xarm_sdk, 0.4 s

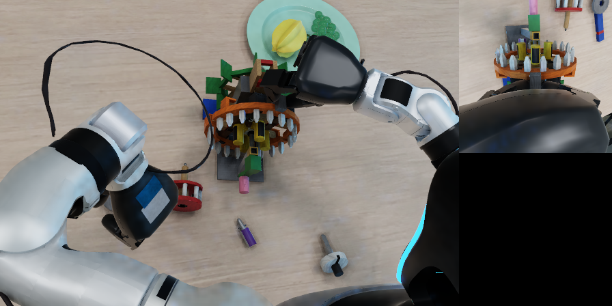R 351 4 179, 10 30 -95, 7 95 31, 13, tips -32 76 131, -33 95 124, -59 42 53. L 195 256 115, 13 62 -77, -70 -49 -52, 14, tips 24 73 117, 24 95 119, 54 44 49. Camera 6 210 728, 41 -20 -89, -6 -98 19
right.set_servo_cartesian([350.8, 4.1, 178.7, 162.1, 4.2, 174.5])
right.set_gripper_position(116)
right.move_thumb(-32.4, 75.9, 130.9)
right.move_index(-32.9, 94.8, 124.1)
right.move_middle(-59.2, 42.2, 53.2)
left.set_servo_cartesian([195.2, 255.7, 114.8, -146.3, 21.7, -41.2])
left.set_gripper_position(128)
left.move_thumb(23.7, 73.0, 116.9)
left.move_index(23.8, 95.0, 118.9)
left.move_middle(54.4, 44.3, 48.7)

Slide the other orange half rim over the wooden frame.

right.set_servo_cartesian([351.7, 5.3, 175.6, 162.4, 4.2, 174.7])
right.set_gripper_position(0)
right.move_thumb(-32.4, 75.6, 131.0)
right.move_index(-33.1, 95.3, 124.2)
left.set_servo_cartesian([195.1, 255.7, 114.7, -146.3, 21.8, -41.2])
left.set_gripper_position(179)
